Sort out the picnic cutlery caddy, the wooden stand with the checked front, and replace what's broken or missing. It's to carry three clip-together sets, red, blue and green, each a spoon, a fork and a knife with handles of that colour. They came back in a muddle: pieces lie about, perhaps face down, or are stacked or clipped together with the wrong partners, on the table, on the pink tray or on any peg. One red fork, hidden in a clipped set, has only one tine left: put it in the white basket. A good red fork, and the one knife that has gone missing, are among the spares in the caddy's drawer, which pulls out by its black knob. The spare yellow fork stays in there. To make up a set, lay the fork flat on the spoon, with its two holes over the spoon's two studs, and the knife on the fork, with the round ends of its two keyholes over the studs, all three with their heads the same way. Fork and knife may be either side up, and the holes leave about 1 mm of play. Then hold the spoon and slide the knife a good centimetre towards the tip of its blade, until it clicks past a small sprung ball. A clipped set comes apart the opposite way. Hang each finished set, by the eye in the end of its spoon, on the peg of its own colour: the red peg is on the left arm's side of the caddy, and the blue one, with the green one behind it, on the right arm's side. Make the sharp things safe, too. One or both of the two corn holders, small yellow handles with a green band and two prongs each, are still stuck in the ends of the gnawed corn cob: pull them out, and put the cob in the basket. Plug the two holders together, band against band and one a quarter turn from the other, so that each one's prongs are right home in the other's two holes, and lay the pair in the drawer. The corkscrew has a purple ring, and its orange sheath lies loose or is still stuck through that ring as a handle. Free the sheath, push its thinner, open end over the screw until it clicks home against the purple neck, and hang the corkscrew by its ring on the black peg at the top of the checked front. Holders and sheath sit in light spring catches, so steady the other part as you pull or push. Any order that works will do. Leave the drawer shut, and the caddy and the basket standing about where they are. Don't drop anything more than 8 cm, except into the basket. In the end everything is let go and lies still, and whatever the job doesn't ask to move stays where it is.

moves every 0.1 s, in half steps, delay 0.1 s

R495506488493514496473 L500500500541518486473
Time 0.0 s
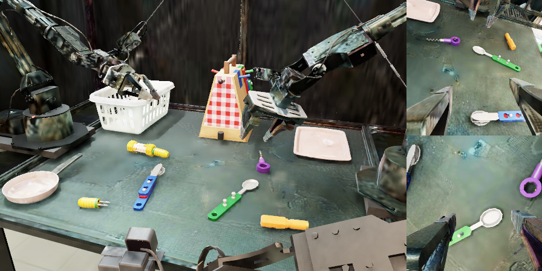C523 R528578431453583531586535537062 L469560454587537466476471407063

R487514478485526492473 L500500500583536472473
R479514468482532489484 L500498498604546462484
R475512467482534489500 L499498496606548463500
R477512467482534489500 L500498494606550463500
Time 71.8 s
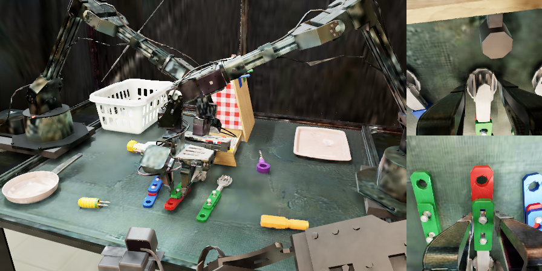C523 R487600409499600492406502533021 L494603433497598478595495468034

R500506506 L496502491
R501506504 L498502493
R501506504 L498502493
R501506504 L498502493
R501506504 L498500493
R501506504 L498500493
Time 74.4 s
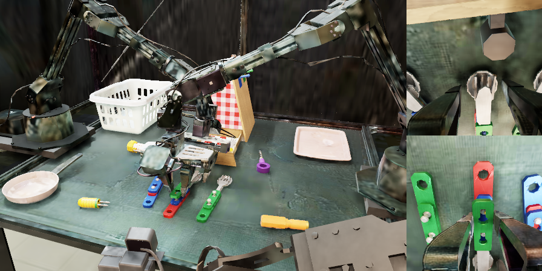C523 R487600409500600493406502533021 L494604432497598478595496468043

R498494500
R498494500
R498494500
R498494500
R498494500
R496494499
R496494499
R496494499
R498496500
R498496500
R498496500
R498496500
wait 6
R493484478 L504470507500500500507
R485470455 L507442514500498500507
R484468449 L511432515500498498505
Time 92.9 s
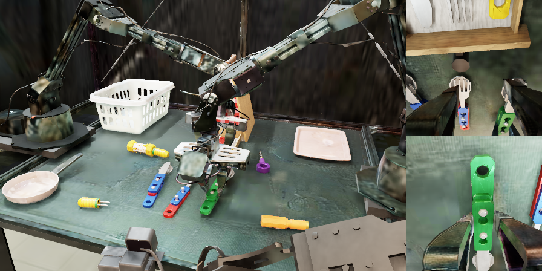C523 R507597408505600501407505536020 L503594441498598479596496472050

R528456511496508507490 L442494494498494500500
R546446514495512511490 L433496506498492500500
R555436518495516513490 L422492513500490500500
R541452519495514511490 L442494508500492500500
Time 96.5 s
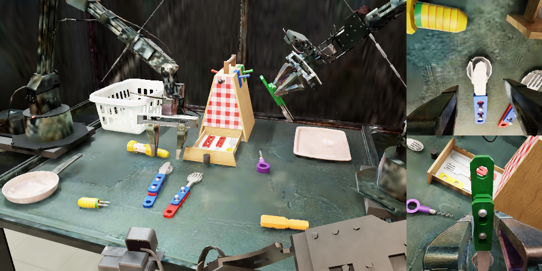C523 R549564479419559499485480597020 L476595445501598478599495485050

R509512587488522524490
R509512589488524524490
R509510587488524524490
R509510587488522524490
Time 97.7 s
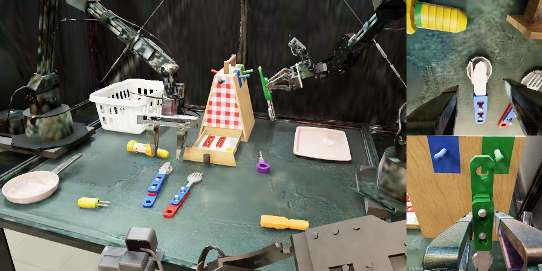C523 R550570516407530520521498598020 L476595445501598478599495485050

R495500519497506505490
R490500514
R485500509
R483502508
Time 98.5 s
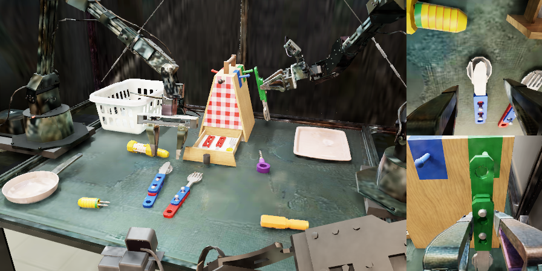C523 R546571520407529523524500597020 L476595445501598478599495485050

R501496504
R499498504
R501496504
R499498504
hold
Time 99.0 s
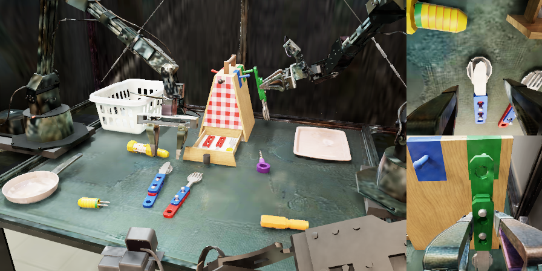C523 R546571520407528523524501597020 L476595445501598478599495485050

hold
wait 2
R497500503500498500490
R490500506
R488502507498498500490
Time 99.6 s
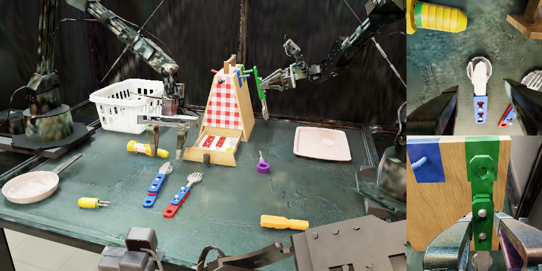C523 R546571521407527523524501597020 L476595445501598478599495485050

R491502502
R496502501
hold
hold
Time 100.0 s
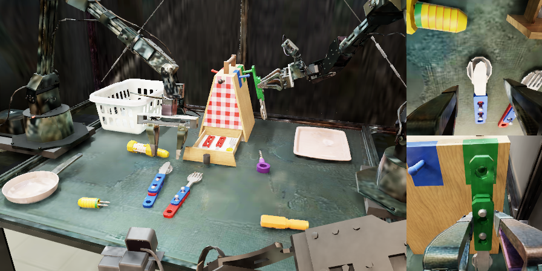C523 R545571522406527522523502597020 L476595445501598478599495485050

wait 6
R496500501
R491502502
R483506504
R480508507500498500490
R480508505
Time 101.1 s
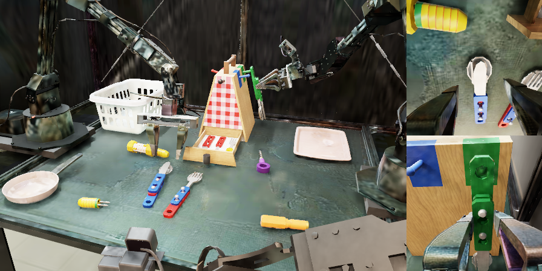C523 R543571522406528522523501597020 L476595445501598478599495485050

R484510504
R484506504
R486508505
R484510504
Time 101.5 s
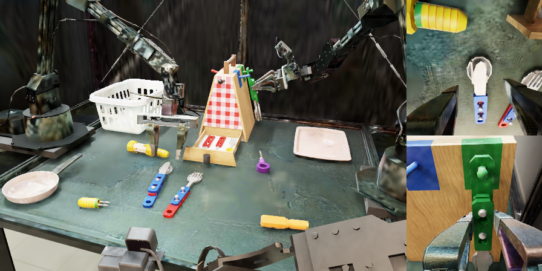C523 R540573523406528521522501597020 L476595445501598478599495485050

R487510503
R492506500
R498504500
hold
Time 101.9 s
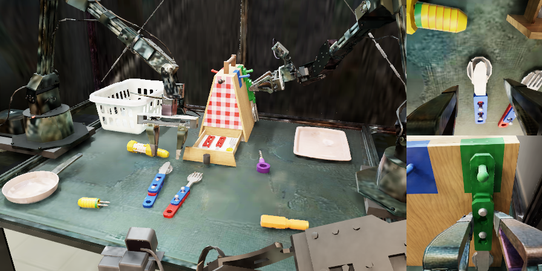C523 R538573523406528521522502597020 L476595445501598478599495485050

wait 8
R500502500500500500516
R500502500500500500516
R500502500500500500512
hold
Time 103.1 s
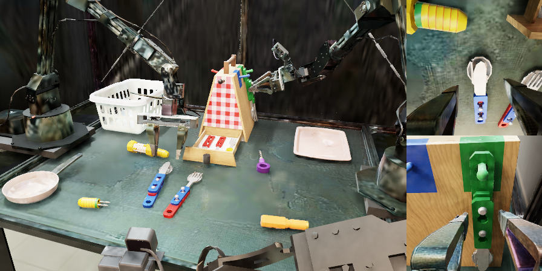C523 R538574523406528521523502597034 L476595445501598478599495485050

hold
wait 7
R529492493 L499516496
R557486486 L500530494
R567478486 L498534493
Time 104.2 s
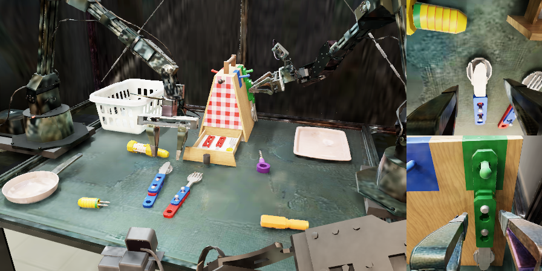C523 R540574522406528520521503598034 L476597445501598478599495486050

R552480466506494493500 L496534491
R526490437512484486500 L495536488
R506492442512484486500 L496528491
R493498438512482486500 L495516495
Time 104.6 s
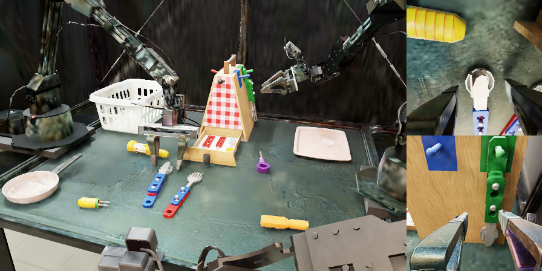C523 R547573516407532517517498598034 L476602443501598478599495486050

R483504430513478483500 L497504497
R480504433510478484500 L497502497
R480504431511478482500 L497500497
R479508427513478481500 L497500497
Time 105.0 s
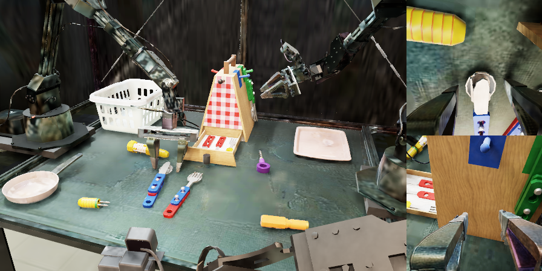C523 R544574505409540508505490599034 L476604443501598478599495486050

R483508436513480483500
R482508434513478483500
R481510427513476481500
R483508436511480482500
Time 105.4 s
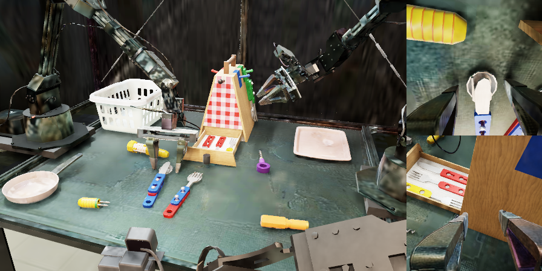C523 R541575493413549500490482598034 L476604443501598478599496485050

R482510432511480482500
R483512428513478481500
R484510434511480482500
R484512434511478482500
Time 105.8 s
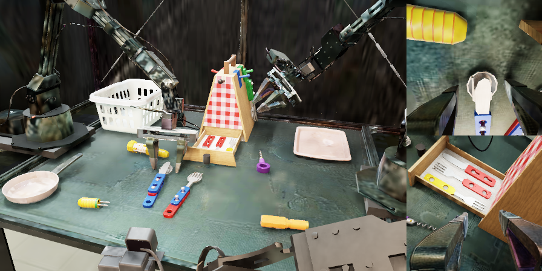C523 R537576482419559493475477594034 L475604443501598478599496485050

R483514428511478480500
R485512436509482482500
R484512434511480482500
R485516430511478480500
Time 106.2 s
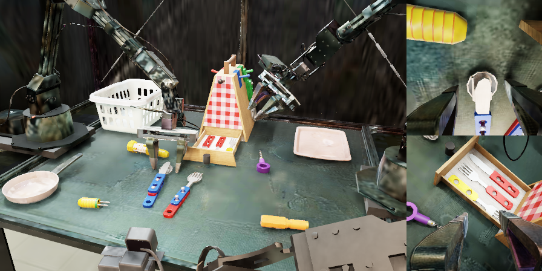C523 R534578470427567487460473588034 L475604443501598478599496485050

R487514437511482482500
R484514434511480482500
R485516430511478480500
R487514439509482482500
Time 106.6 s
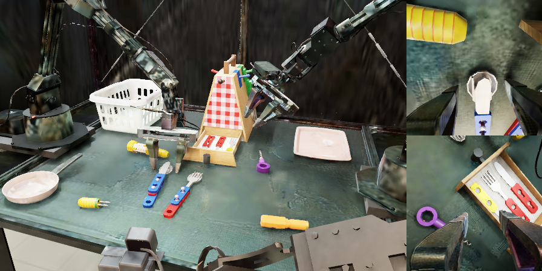C523 R530580457438577483444472578034 L475604443501598478599496485050

R483514436511480480500
R482516434514478479500
R482516440513480483500
R475514442513478483500
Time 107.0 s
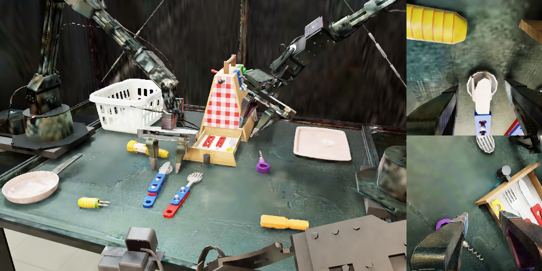C523 R527581446448583481433474570034 L475604443501598478599496485050

R469514445513478481500
R469512453513482483500
R459512457513480483500
R451514459515478481500
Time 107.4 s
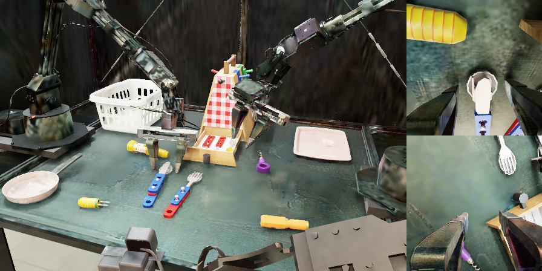C523 R521583435461590482422478558034 L475604443501598478599496485050

R454514464513480483500
R445514465513480483500
R435512471513480483500
R435512473513480483500
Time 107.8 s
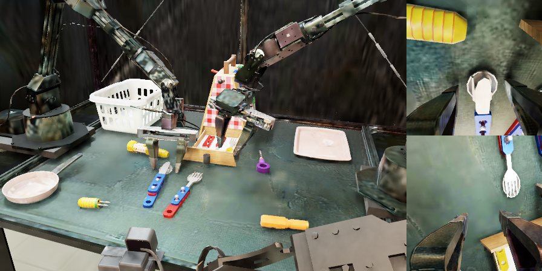C523 R513584428471594483414482547034 L475604443501598478599496485050

R430512476512480485500
R423510485512482485500
R416508489512482485500
R444506494509488490500
